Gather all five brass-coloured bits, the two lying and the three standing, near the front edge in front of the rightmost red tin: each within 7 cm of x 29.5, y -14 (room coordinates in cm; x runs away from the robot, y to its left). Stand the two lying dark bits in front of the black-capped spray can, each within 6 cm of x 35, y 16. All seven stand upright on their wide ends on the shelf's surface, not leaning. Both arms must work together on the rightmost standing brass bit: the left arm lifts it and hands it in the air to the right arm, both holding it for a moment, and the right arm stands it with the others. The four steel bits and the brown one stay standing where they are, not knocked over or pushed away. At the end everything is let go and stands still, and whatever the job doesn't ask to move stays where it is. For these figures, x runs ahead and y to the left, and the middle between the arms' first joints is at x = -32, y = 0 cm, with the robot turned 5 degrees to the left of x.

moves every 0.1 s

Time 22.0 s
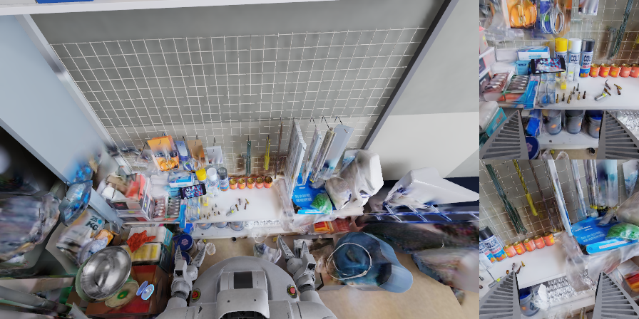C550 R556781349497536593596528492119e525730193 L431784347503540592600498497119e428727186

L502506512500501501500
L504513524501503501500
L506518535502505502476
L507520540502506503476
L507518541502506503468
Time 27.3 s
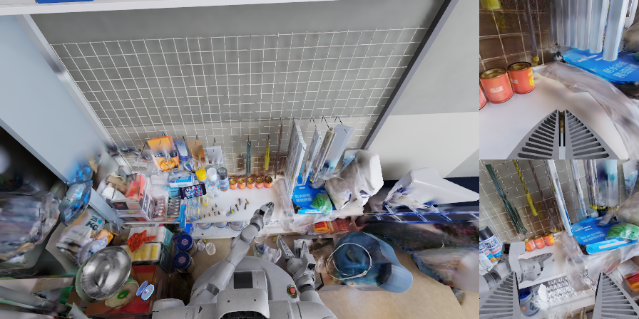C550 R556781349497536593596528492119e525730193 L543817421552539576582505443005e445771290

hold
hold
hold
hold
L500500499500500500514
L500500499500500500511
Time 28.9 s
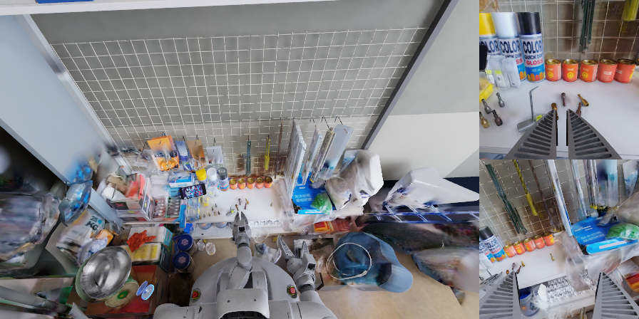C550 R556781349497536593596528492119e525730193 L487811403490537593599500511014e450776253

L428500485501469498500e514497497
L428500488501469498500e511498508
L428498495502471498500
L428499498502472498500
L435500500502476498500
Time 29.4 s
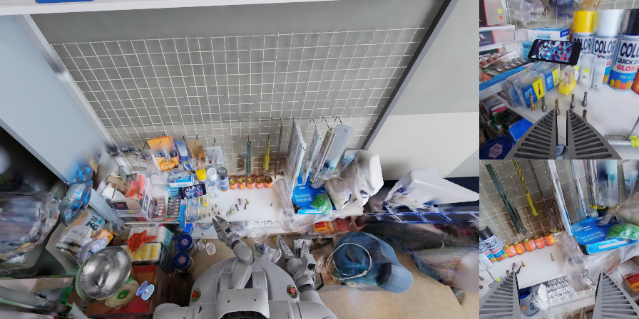C550 R556781349497536593596528492119e525730193 L449812397445536576581498559014e456775257

L441500503502480499500
L456502506502488499500
L470504508501495499500
L484503505
L494500502
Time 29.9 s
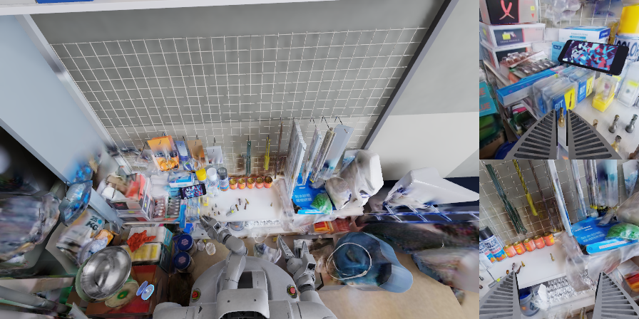C550 R556781349497536593596528492119e525730193 L432814399435536567570496571014e456775263

hold
hold
L497502502
L496503504
L495505506
L494505507
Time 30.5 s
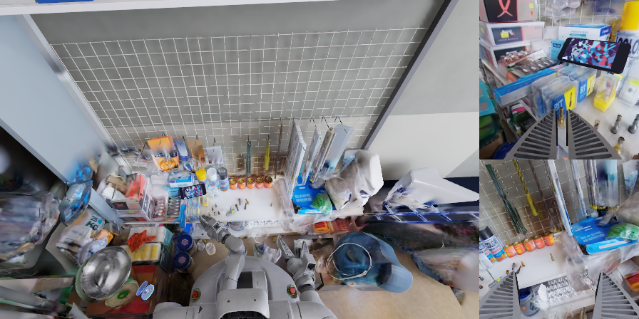C550 R556781349497536593596528492119e525730193 L431816400435536567571496571014e456775264

L493504507
L493504506
L495503505
L496502504e492502504
L497500503e493501503
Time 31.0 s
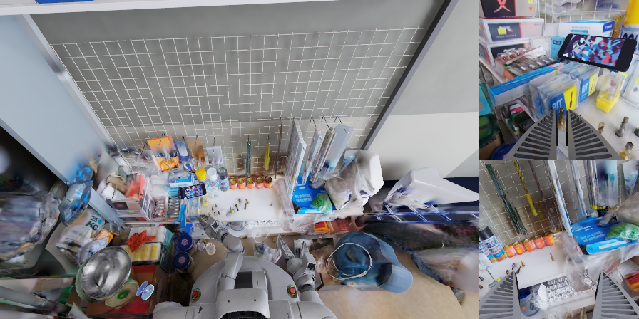C550 R556781349497536593596528492119e525730193 L429818402435536567571496571014e454775267

L498498501
hold
hold
L500499500500500500485
L500499500500500500485
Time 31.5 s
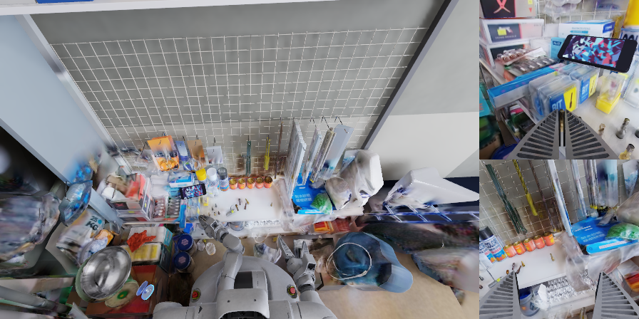C550 R556781349497536593596528492119e525730193 L428818403435536567571496571005e453775267

L500499500500500500495
L500499500500500500495
L509495496500502500495
L517490492500504500495
L534489484499510501495
L548490479499517501495
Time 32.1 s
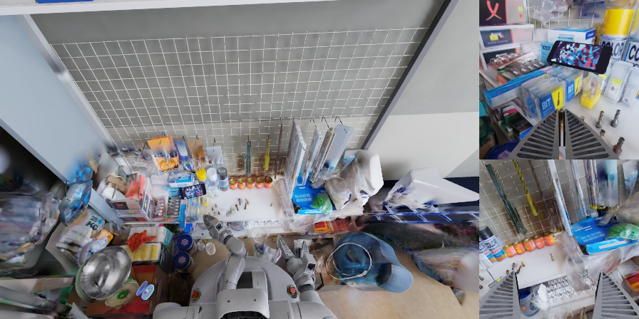C550 R556781349497536593596528492119e525730193 L440812400443535574578495562005e453775260

L559496477498523501495
L564499478498526502495
L568500486498528503495
L569500493498529503495
L569500504499529503495
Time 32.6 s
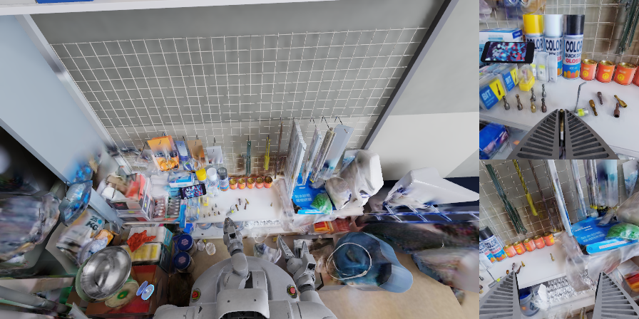C550 R556781349497536593596528492119e525730193 L476811395483536592598499519005e444776247

L570501511499528503495
L569499521500526502495
L566498528500525502495
L565500534500524502495
L563500539501522502495
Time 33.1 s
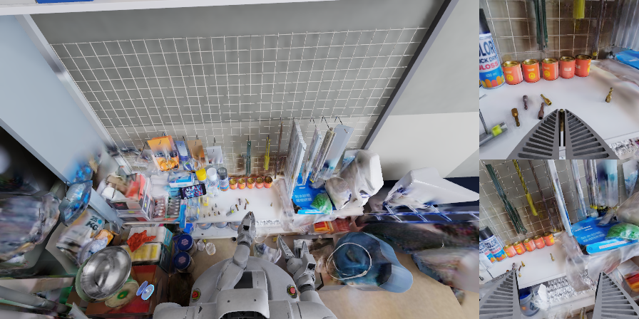C550 R556781349497536593596528492119e525730193 L512812406524538589596501474005e437777264

L557501541501518502495
L551502541501514502495
L539503533501508500495
L528503525502503500495
L515504512
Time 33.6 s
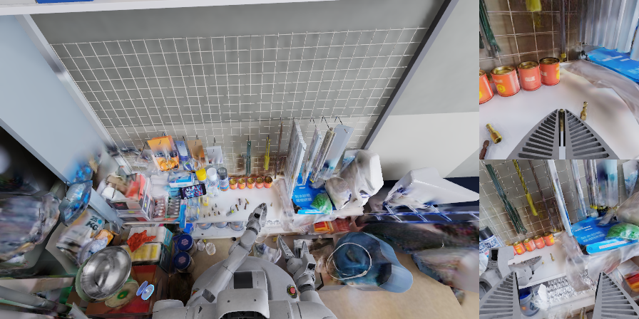C550 R556781349497536593596528492119e525730193 L531816420538538584591503458005e440773285

L505502505
L500502502
L500502502
hold
hold
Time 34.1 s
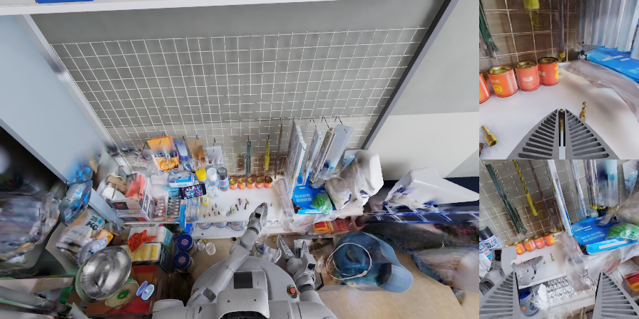C550 R556781349497536593596528492119e525730193 L532817421538537585591503458005e441773286

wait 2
R499503512500500499500 L500499500500500500514
R498506524499500497500 L500499500500500500513
R496509537499499495479e529551521 L492492491500500500511
R496509544499498493479e534558530 L484486481
R493507545500497493471 L465484472498499500500
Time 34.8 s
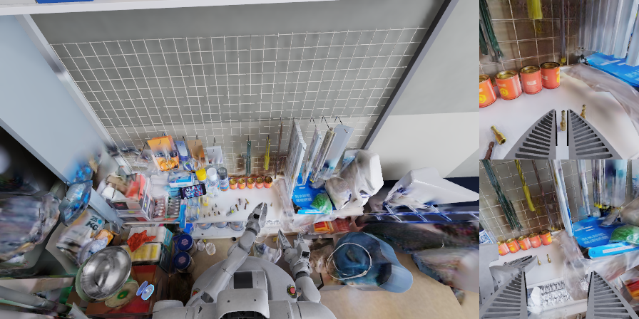C550 R555785363499539592597521492091e534748203 L528812417538537585591503458016e438774281

R495505543500498493482 L451484469497498501500
R496506541499499493470 L442487471496497502500
R497506540499499494481 L438490473495496502500
R497507541499498494471e514532546 L435492477494496502500
R497507543499498493482e514529547 L436494479494496502500
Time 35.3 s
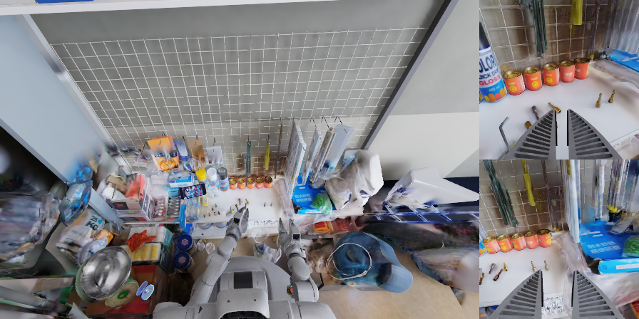C550 R553790382501541591599510494040e539766224 L497804406531543585593503464016e423776265

R496508548499498492477 L435496483494496502500
R497509552499499492488 L435498486494496502500
R498507544499499494493 L434502490495495502500e481494480
R499503534500499497500 L436505492495496501500e483494483
R500501518 L443512497495497501500
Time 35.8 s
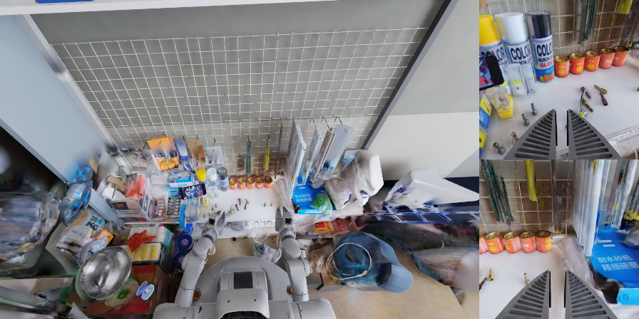C550 R552795401503543590600501496021e542775244 L465803402523551583596503472016e413773256

R500500507 L450516502496497501500
L470522506497499500500
L486523509
L495513507
L497503504
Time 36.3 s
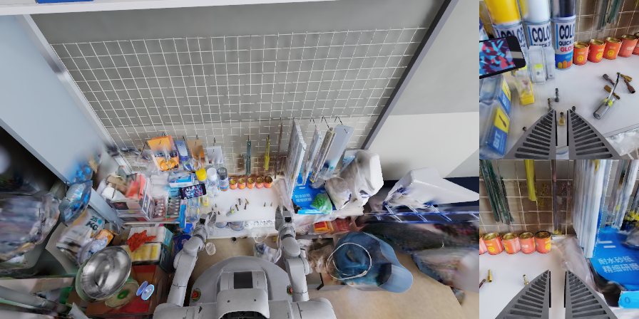C550 R552795402503543590600501496021e542775246 L451812405520554581596503474016e408771256

L500499501
hold
hold
L502504505
L504510511501500501500
L505511512
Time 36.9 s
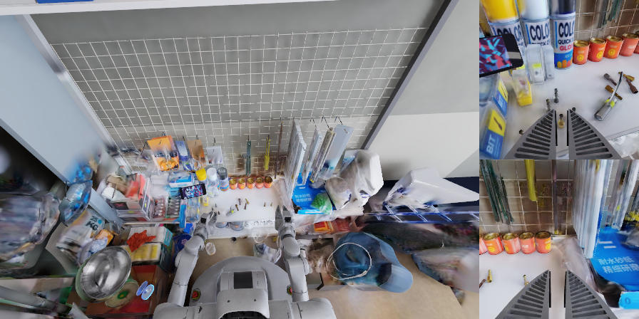C550 R552795402503543590600500496021e542775246 L452815407521554582596503474016e409772258

L502509510
L501505507
L501503504
L500501503500499500484
L500500501500500500484
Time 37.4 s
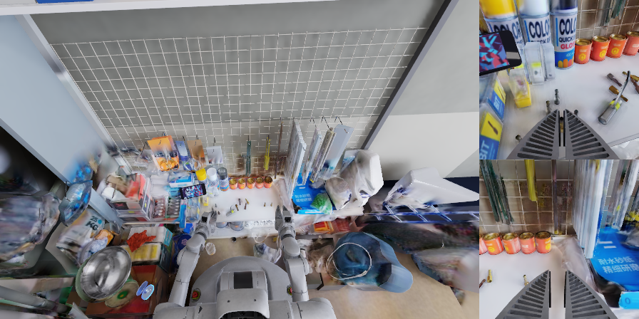C550 R552795402503543590600500496021e542775246 L452817410520554582597504474006e409772260

L500500500500500500495
L500501500500500500495
L508492495500501500495
L515482490
R492501500501495499500 L536476481500505499495
R483503500503490498500 L552476475500509499495
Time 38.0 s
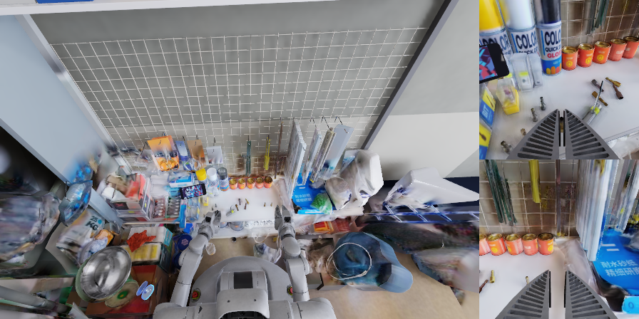C550 R549794403500541591600499501021e545775245 L462809405525553581595503469006e411772260

R473507498505481498500 L563477479500512499495
R467510496507474497500 L568479486500513499495
R462513497510469496500 L570479501501513498495
R456514498511465497500 L571479512501513498495
R460513502510469499500 L567482522501511499495
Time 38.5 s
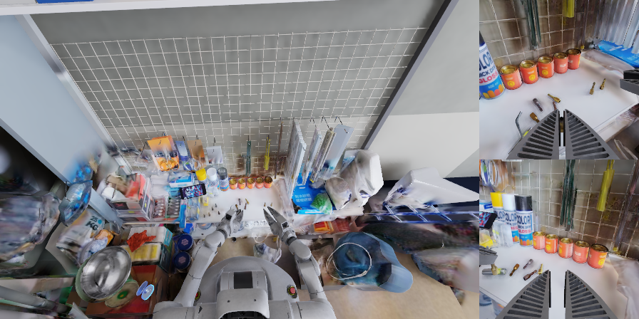C550 R529799402455527585587492549021e565774244 L498801403543553573586501449005e416773273

R465508509509475500500 L562483528501509499495
R471505513506486500500 L546486525501506499495
R480502516503495500500 L533489520501503499495
R489500510 L517494511
R497498504 L506496505
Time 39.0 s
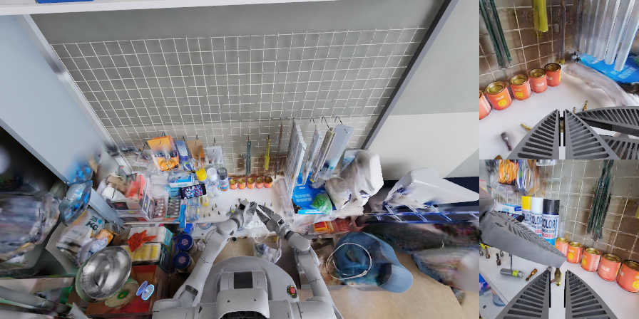C550 R517802407440522577577488563021e569775255 L515797411549552570582500442005e424771289

L500498502
hold
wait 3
R496502506
R492504512501499499500
R491503514
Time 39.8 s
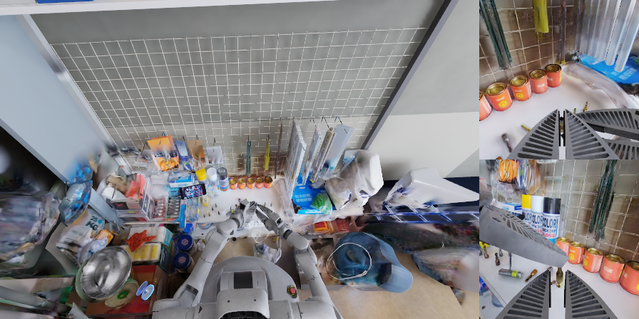C550 R515803409440522577576487563021e568775257 L515797412549551570582500442005e424771289

R493500512
R495500508
R498500506
R499500503500501500479
R499499501500501500479
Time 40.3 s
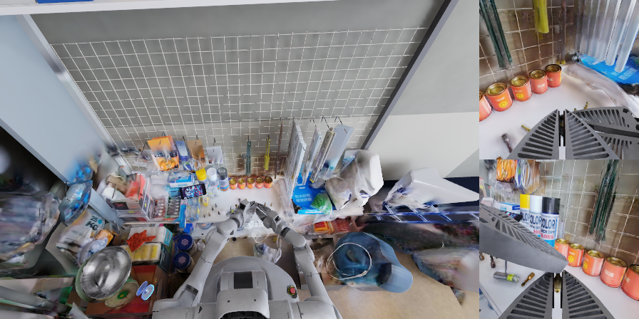C550 R514803412440521577577487563011e567776260 L515796412549551570582500443005e424771289

R499500500500500500490
R499501499500500500490
R499501499500500500490
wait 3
L500501499499500500514
L500500499499500500513
L490496495500499500511
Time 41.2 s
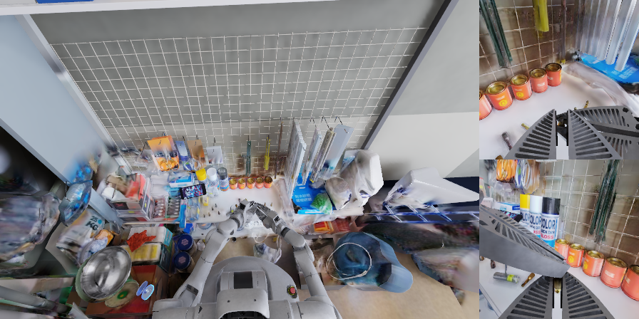C550 R513803412440521577577487563011e566776260 L515796412549552570582500443016e424771288

L481492492
R508501500499503501490 L463495490500494499500
R515503500499505502490 L450497490501489499500
R531512500499514504490 L441501491501485499500
R542520499498521506490 L436503493501484500500
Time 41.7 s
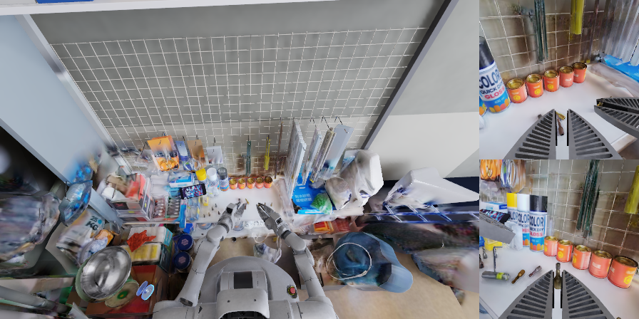C550 R519804413447520582582489556011e565776257 L495793409539550577589500455016e420774277

R547531495498523507490 L435503495501483499500
R548536496499523507490 L436502497501483499500
R536536497499516505490 L441503498501485499500
R522530498499508502490 L447502499501487499500
R514517500500503500490 L460502499501492500500
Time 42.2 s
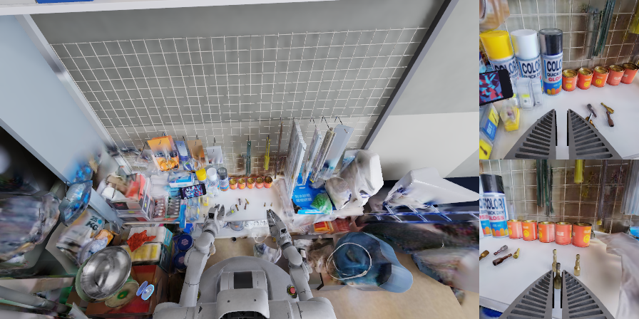C550 R537822411472519594596498529011e554776249 L462795408516548586598500481016e421776261

R508506503 L472501499501496500500
R505501503 L485499500
R504500503 L496499499
R503500503
R503500503
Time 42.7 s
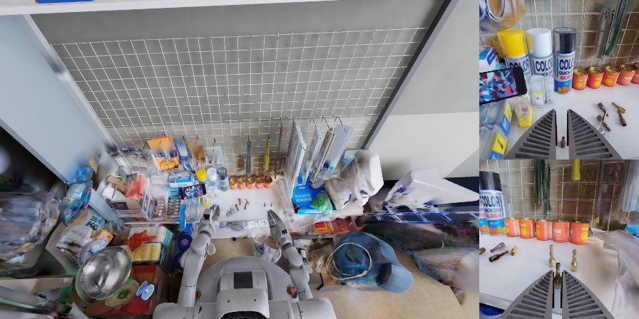C550 R538823411473518594596498528011e554777250 L457795408514547587599500484016e419775258

R503500502 L500498500
R503500502 L500498500
R503499502
R502499501
R501500501
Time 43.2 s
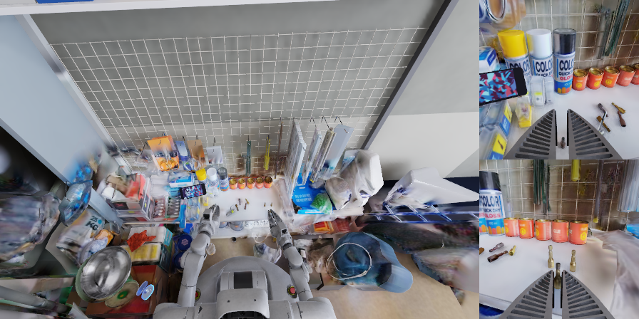C550 R538823411473518594596498528011e554777250 L457795408514547587599500484016e419775258

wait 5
R500500500500500500514
R500500500500500500511
R499492488499500500509
R498485476
R490486474495498500508
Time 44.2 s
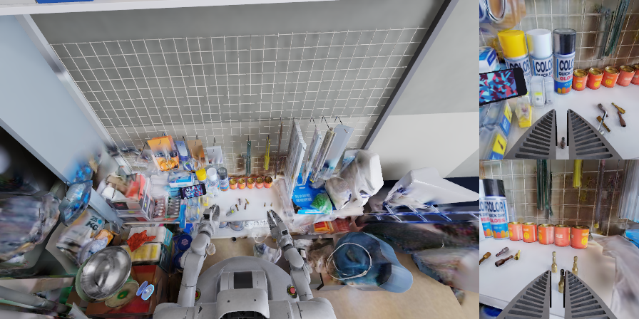C550 R537818407472519594596498529021e554776246 L457795408514547587599500484016e419775258

R483489479492497500508
R473487488488495500505
R464487492486494499500
R451487499484492498500
R445485507482492498500
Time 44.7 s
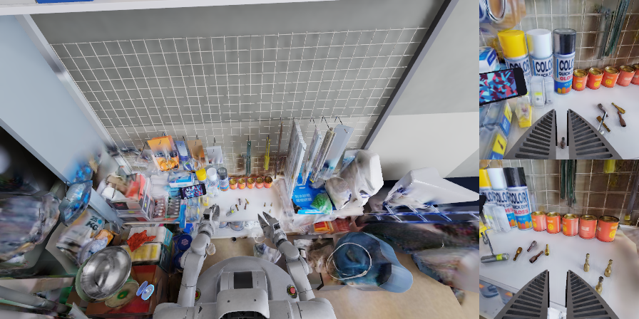C550 R523814402465539585593503537026e556775244 L457795408514547587599500484016e419775258

R456486511486494498492
R468487512492496498492
R469493512492496498492
R465495513491496498500
R456502521490496497500
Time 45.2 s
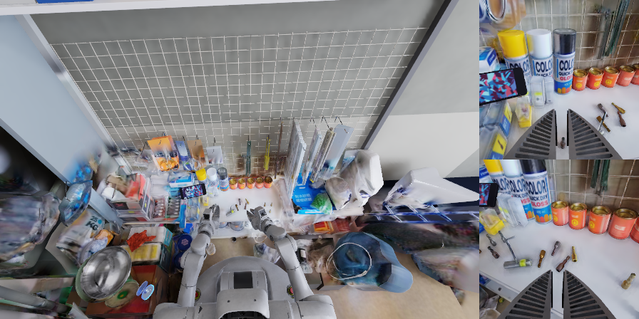C550 R503813407461559570589507544015e550777269 L457795408514547587599500484016e419775258

R447508527490495497500
R460512526494497498500
R475515523
R488511512
R494502504
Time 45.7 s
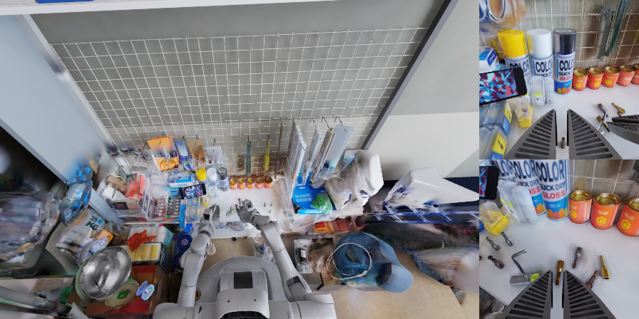C550 R489819415460566564588509547015e541773285 L457795408514547587599500484016e419775258

R498499502
R498499501
R498499501
R498499501
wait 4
R499504503
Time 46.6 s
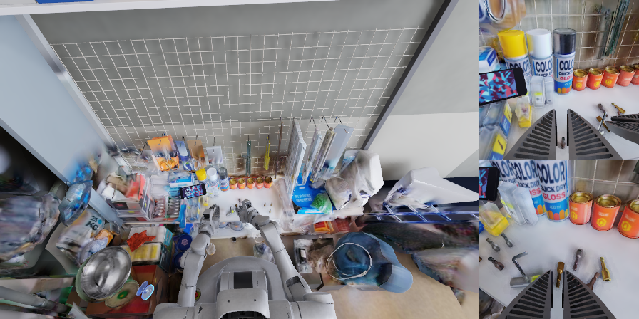C550 R488819416460565564588508547015e541773285 L457795408514547587599500484016e419775258

R497508505
R497508505
R498506504500499500500
R499504502
R499504501
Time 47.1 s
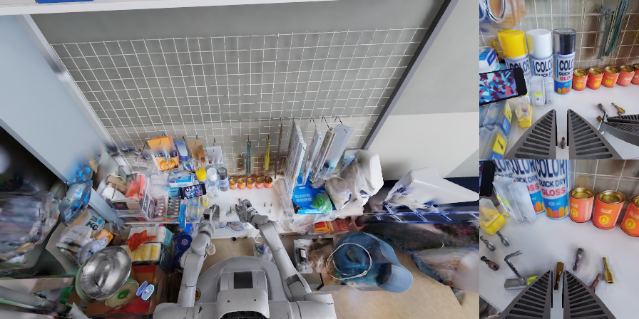C550 R487822418460565564588508547015e540773286 L457795408514547587599500484016e419775258

R499504500
R500503499
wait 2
R499501499
R499501499
hold
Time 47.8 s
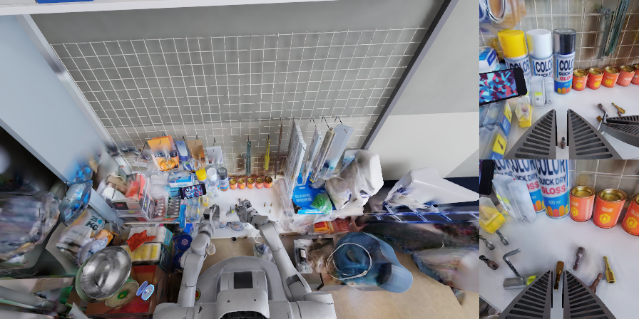C550 R487823418460565564588508547015e541773286 L457795408514547587599500484016e419775258

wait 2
R500500499500500500485
R500500499500500500485
R500500500500500500495
R499500500500500500495
R504495493499503502495
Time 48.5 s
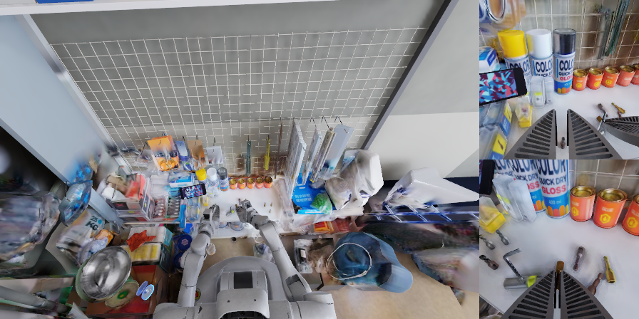C550 R487822418459565564588508547005e539773285 L457795408514547587599500484016e419775258

R509489487498506505495
R518491479493516513495
R520493472489525520495
R518497468486530525495
R514498467486531527495
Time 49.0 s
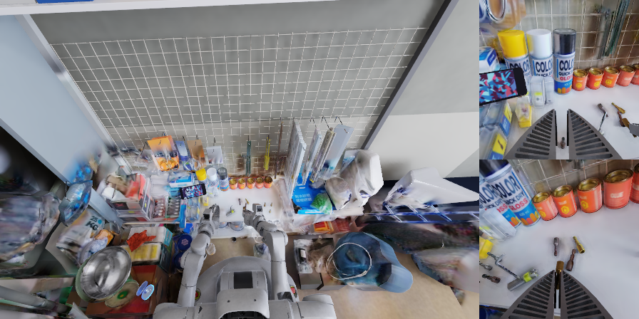C550 R499817408467564570592538509005e524771273 L457795408514547587599500484016e419775258

R514498471487532528495e455480473
R514498474488532529495e481491472
R528500478488536530495
R534503477486539532495e502501461
R536507477486540534495e502500460
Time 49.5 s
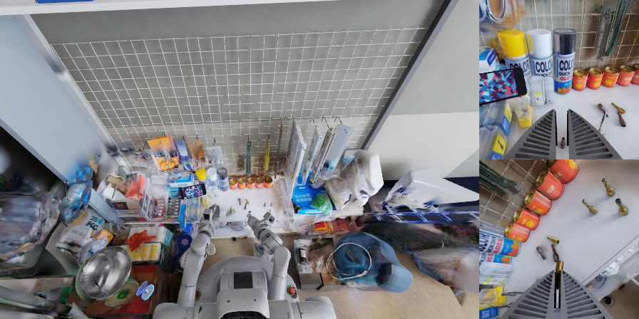C550 R507814400474562574555573459005e513766260 L457795408514547587599500484016e419775258

R535509478487539533495e500497462
R530508483489535529495
R527505488492533528495
R526503492493533529495e499496483
R527504493494533529495e501499488
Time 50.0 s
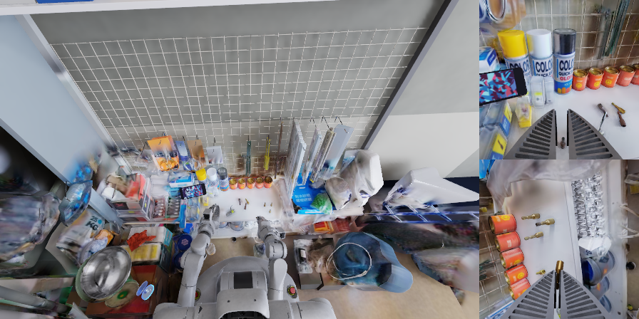C550 R519814395485563576486575435005e512764248 L457795408514547587599500484016e419775258

R528504497495533529495
R527503500496533529495
R526501504497532530495e501502508
R527499509498532530495e504505515
R530499513499532529495
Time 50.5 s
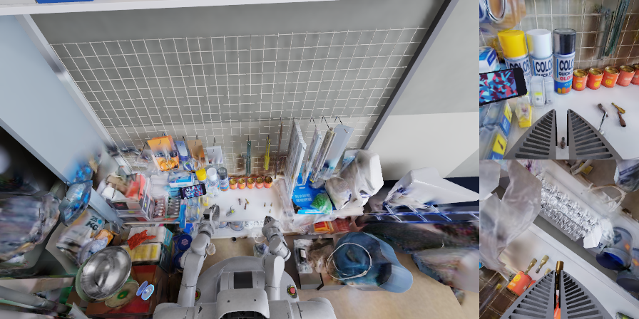C550 R533816396497564576416540463005e512764250 L457795408514547587599500484016e419775258

R528499516501532529495
R531501518501531528495e504506528
R533503520501529526495e508507532
R530504519501519516495
R523507517501509507495
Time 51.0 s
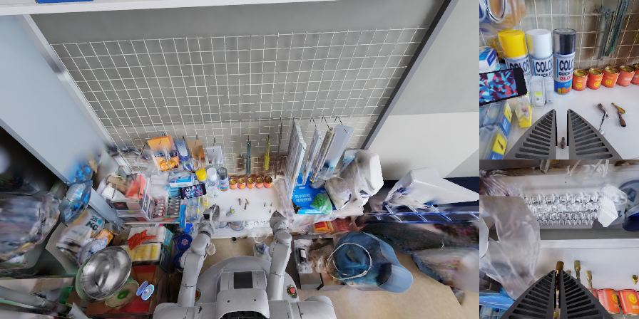C550 R547818405506564576400502506005e513766262 L457795408514547587599500484016e419775258

R509507511501503503495
R502502506e512508501
R499501503e516510497
R502503500
R501503499
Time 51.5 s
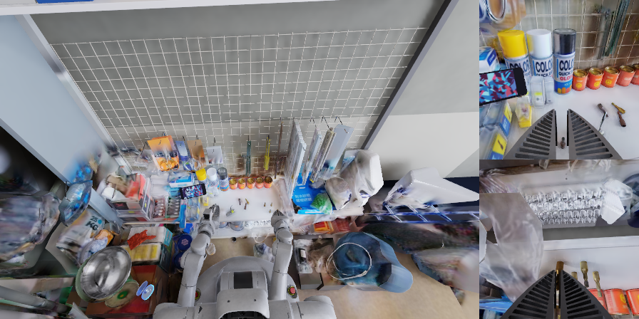C550 R549820407506564577400501507005e517768264 L457795408514547587599500484016e419775258

R499502499
R499502499
R499502499
R499502499
R499502499
R499502499
R499502499
R499502499499500501514
R499501499499500501513
R493491494500500501512
R486477492501499500500e509505490
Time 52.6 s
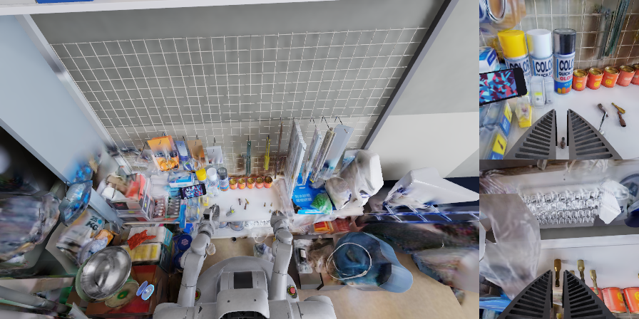C550 R546817406505563577400500507016e517768264 L457795408514547587599500484016e419775258

R467473495499495499500e511506497
R455474501497491498500
R443476514498488499500
R437481523499487499500
R435493529499487498500
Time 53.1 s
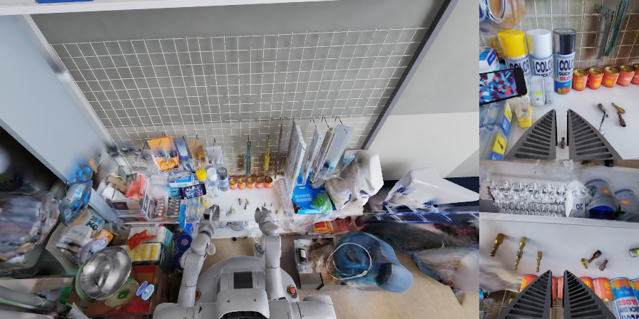C550 R518809409492567574401501488017e519769269 L457795408514547587599500484016e419775258

R435502532498487498500
R439511533499489499500
R442514535500491500500e484484528
R459517528500495500500
R475516523
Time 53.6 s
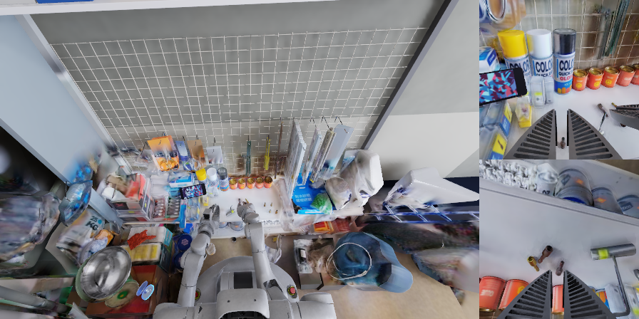C550 R492818422483569570404503474017e514764282 L457795408514547587599500484016e419775258

R489509514
R495500507e503500504
R501496504e505502502
R503497502
R501496502
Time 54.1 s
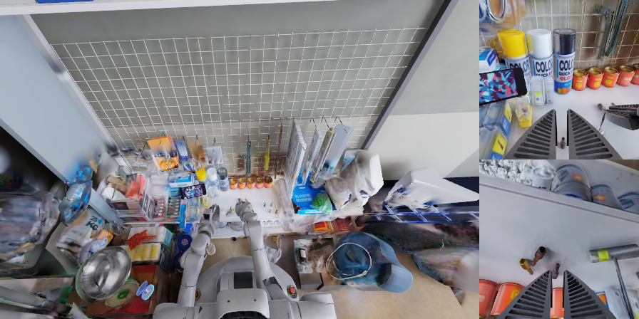C550 R491820424482569571404502474017e514763284 L457795408514547587599500484016e419775258

R500497501
R500497501
hold
hold
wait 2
R500504503
